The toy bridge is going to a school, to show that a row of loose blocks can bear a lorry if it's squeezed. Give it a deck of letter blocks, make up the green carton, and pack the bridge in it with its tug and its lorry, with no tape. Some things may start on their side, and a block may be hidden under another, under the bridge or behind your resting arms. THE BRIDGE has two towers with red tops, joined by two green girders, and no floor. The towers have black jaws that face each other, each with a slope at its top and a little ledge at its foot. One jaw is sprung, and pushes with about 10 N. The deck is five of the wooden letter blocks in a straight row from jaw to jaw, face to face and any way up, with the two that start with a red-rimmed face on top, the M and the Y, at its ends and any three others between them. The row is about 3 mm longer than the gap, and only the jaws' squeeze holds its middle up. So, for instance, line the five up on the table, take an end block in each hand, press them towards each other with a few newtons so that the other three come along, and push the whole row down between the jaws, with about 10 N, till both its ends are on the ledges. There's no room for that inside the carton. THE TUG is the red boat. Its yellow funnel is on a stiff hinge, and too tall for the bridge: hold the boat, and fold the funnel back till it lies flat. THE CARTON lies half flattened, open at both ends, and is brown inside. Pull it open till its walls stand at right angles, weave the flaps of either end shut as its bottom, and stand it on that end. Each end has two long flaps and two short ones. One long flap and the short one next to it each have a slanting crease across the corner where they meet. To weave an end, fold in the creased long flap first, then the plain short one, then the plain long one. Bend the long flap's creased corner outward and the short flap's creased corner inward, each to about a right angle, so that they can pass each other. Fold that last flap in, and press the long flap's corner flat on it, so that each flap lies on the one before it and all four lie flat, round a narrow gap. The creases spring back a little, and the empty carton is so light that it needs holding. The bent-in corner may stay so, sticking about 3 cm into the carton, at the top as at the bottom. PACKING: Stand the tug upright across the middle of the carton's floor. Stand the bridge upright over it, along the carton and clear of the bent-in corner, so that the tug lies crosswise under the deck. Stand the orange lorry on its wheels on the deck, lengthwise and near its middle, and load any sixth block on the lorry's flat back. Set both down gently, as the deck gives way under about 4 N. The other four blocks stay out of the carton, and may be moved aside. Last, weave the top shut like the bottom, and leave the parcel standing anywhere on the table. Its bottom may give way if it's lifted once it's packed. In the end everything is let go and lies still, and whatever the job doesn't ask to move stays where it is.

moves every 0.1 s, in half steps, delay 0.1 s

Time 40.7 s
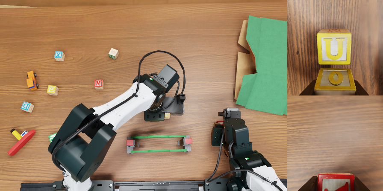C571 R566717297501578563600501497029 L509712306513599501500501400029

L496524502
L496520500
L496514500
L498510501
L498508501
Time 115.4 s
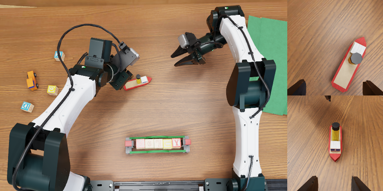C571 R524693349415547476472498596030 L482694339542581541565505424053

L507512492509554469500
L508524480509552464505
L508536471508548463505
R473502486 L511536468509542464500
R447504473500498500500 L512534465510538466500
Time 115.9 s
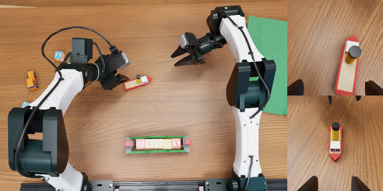C571 R524694347415546474472503596030 L480699339565570531542501409058

R431496478510496502500 L512524470511532468500
R412482494522496505500 L512524474506522475500
R414478506525500506500 L514526473500516482500
R426482512519504506500 L514528473497510488500
R448476516515504508500 L510524475494506492500
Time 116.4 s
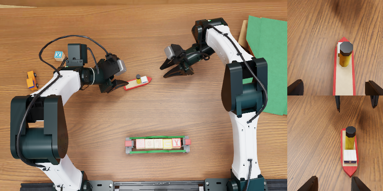C571 R512701340417548470470507595030 L481703339575560527531505405058

R453474518518504509500 L508524476492504493500
R454472525523502511500 L508524476492504493500
R451472522522502509500 L510526475490504494500
R451468519523500511500 L510526475490504494500
R456466519523500511500 L508522476490502494500
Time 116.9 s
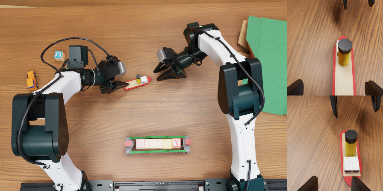C571 R508704339417548470472511595030 L481705339576560527530506405058

R458464523523500511500 L508522476490502494500
R459462525524500513500 L508522476490502494500
R458464523524500513500 L508522476490502494500
R460462524524500513500 L508522476490502494500
R465458524524500513500 L507520477490502494500
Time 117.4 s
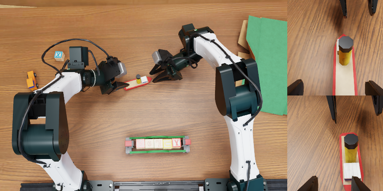C571 R504706338418548470472512595030 L481706339576559528530506405058

R470456526527500514500 L508518476488502495500
R472454525527498514500 L507516474488502495500
R472454525527498514500 L507516477490502494500
R473454527527498514500 L507514479490502494500
R476460525524498513500 L505508487493502495500
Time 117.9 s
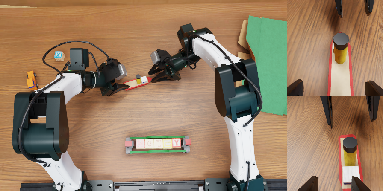C571 R503704339417548472472508596030 L482708337577559525529503404058

R485474519518498509500 L504500494
R492490515512500505500 L503500496
R496498511508500503500 L499500498
R498500505
hold
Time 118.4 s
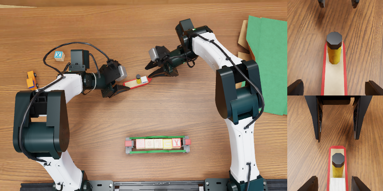C571 R501701341415546475472500596030 L482708336578558524529501404058

hold
hold
hold
R493508499499500498477 L499516503
R488516499497500499477 L497530504
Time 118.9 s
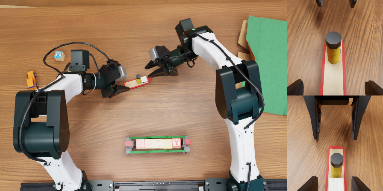C571 R501701341415546476472499596024 L482708336578558524529500404058

R487522495496500497491 L495536504
R488528495 L497532504503498501500
R493530495492502497500 L497522504
R499532494492502497500 L497516504
R502534495492502497500 L497516504
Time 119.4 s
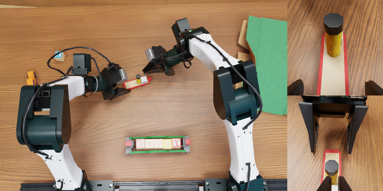C571 R498701342414546477472496596005 L482715336578558524529500404058

R504534494492502497500 L497518504
R504534494492500497500 L497516504
R505534491491500495500 L497514504
R504534494492500497500 L497510504
R504534494494500496500 L497506504
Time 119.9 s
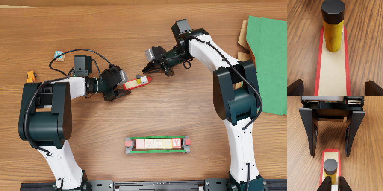C571 R497702342414546477472496596005 L482718336578558524529500404058

R504534494492500497500 L497504504
R504534494492500497500 L498502505
R505534493492500497500 L498502505
R504532494492500497500 L497500504
R504530494492500497500 L497500504
